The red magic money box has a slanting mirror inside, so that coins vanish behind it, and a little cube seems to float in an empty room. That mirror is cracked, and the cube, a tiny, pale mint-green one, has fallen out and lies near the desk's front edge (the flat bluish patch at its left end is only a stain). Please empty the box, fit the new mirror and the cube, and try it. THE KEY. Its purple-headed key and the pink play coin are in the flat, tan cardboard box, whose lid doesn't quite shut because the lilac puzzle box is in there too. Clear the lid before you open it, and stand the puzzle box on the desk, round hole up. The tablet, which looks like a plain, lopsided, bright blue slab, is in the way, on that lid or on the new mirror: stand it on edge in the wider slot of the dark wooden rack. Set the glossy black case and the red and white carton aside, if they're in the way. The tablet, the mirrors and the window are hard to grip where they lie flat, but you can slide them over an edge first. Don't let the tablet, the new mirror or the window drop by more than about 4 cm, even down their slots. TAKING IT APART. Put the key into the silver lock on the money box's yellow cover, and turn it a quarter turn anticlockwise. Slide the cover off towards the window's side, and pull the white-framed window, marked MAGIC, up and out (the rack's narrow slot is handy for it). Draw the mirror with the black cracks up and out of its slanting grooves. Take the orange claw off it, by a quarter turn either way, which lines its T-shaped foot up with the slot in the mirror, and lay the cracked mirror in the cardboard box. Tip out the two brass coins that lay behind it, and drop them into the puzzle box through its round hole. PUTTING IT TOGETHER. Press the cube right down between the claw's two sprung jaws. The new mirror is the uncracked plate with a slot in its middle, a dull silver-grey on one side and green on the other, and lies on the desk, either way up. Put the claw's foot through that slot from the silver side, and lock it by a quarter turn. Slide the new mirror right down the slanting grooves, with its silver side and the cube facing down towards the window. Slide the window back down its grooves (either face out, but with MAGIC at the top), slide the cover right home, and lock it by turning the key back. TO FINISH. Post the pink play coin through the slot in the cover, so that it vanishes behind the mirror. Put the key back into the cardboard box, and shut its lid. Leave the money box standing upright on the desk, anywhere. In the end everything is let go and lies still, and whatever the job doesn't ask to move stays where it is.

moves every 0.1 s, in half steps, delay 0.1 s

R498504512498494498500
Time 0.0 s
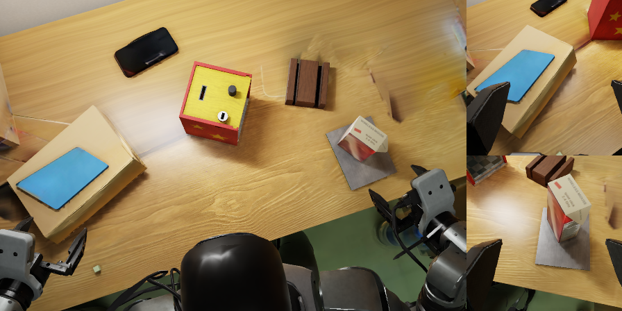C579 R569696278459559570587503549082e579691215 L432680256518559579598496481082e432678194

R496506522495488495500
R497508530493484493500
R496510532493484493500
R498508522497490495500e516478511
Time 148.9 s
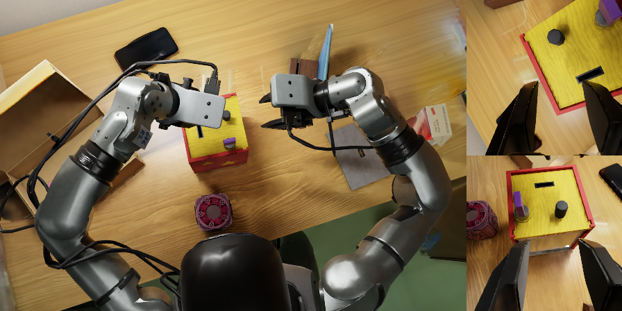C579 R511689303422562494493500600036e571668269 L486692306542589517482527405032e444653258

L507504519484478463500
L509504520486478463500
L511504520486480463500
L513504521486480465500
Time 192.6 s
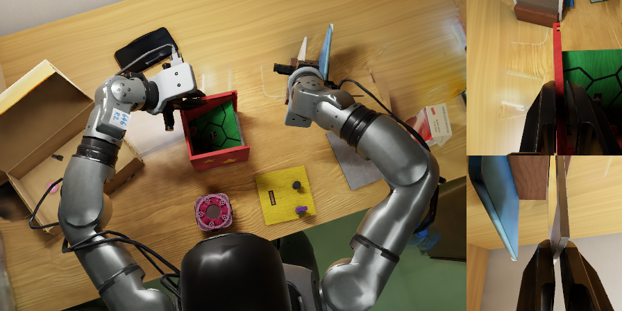C579 R533709333507579561401500511004e560654275 L488704315575564519523501403007e446669261

R502510500 L498512498
R500500500 L498512498
L498512498
L499512496
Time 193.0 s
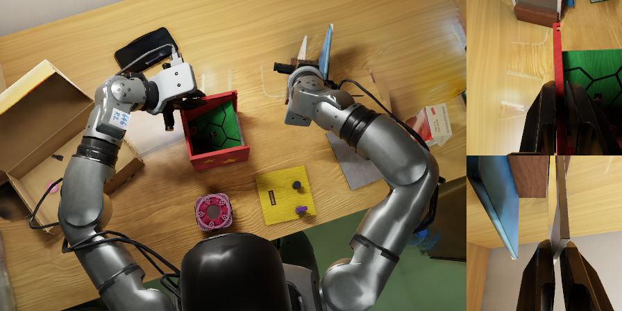C579 R533709334507578562401500511004e560654275 L488704315575564519523501403007e446669261

L499512496
R500502500500500500531 L499512496
R500500500500500500531 L498512498
R500500500500500500522 L498512498
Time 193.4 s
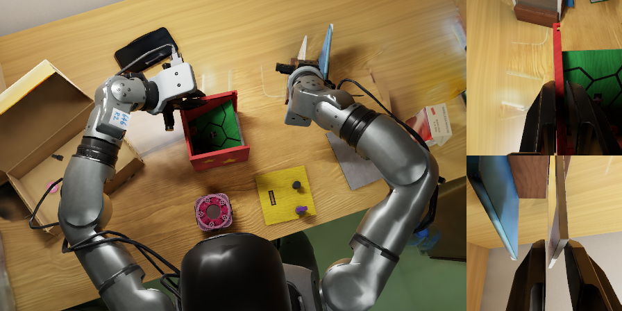C579 R533709334507579561401500511029e560654275 L488704315575564519523501403007e446669261

L498512498
L499512496
L499512496
L499512496
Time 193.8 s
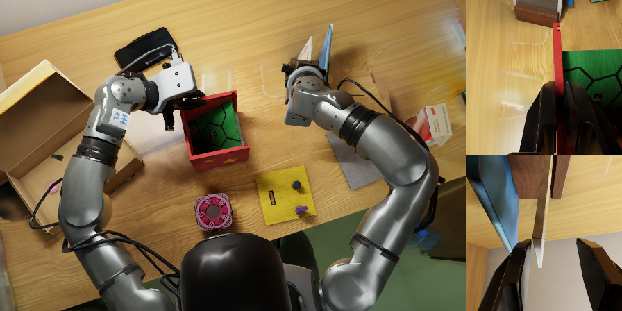C579 R533709334507579561401500511034e560653275 L488704315575564519523501403007e446669261

R499482486 L498512498
R497464473 L498512498
R495454460 L498512498
R491454458 L499512496
R482470462494494509500 L499512496
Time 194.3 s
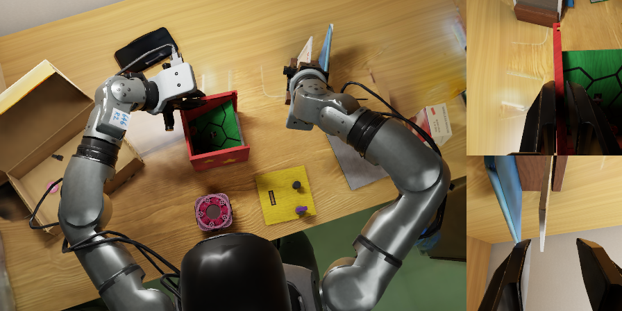C579 R534703330507578562401500511034e563650273 L488704315575564519523501403007e446669261

R473484469489488516500 L499512496
R468492472486484522500 L498512498
R475494481491488517500 L498512498
R475496481491488517500 L499512496
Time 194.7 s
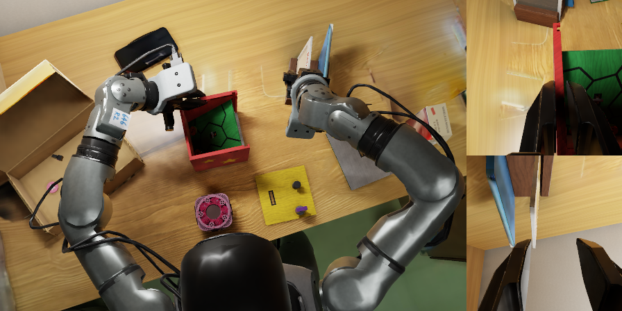C579 R530700324497582557401492506034e566648270 L488704315575564519523501403007e446669261

R471498479490486521500 L499512496
R470500476488484524500 L499512496
R475500481491488517500 L498512498
R477506480489488516500 L498512498
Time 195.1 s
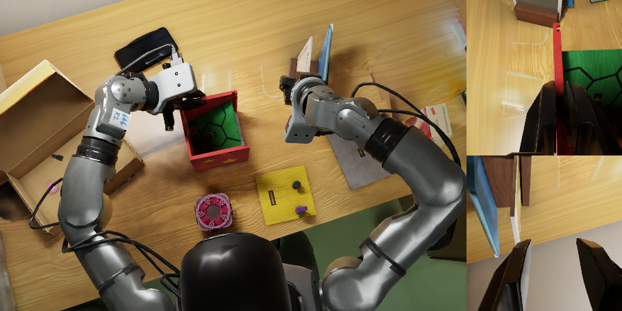C579 R526699321485584553402482500034e567648269 L488704315575564519523501403007e446669261

R475506479489488518500 L496512497
R472508477486486522500 L499512496
R477506482489490516500 L499512496
R479508482489490516496 L499512496
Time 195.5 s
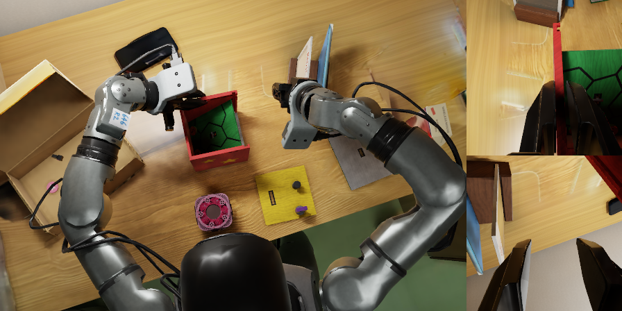C579 R522700318473585546404472494034e568648268 L488704315575564519523501403007e446669261

R475508479489490518500 L498512498
R474510475488488520500 L498512498
R476508477489490518500 L498512498
R475508479489490518500 L499512496
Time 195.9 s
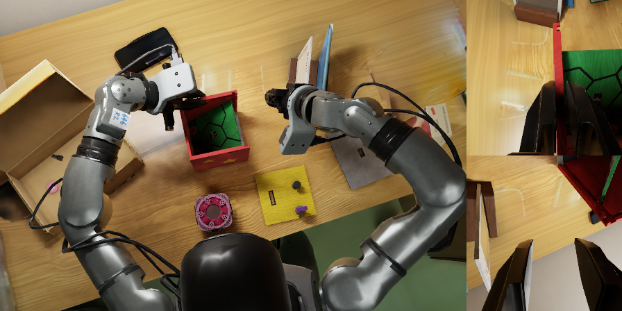C579 R518702314460584537408462489031e569650268 L488704315575564519523501403007e446669261

R474510477488490520500 L499512496
R472512475486488520500 L499512496
R474512477488488520500 L498512498
R475510479489490518500 L498512498
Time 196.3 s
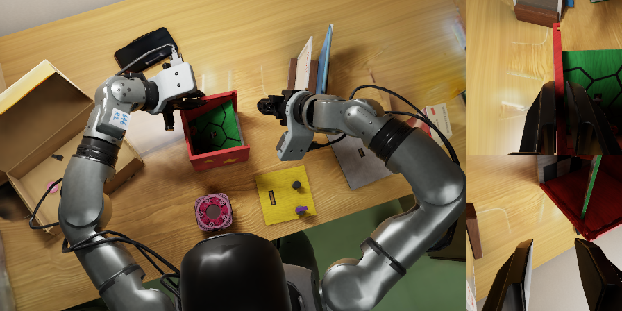C579 R515704311451582530413452487031e569651269 L488704315575564519523501403007e446669261

R477508480491490517500 L499512496
R479508482492490513500 L499512496
R483508483492492513500 L499512496
R484506485492494511500 L498512498
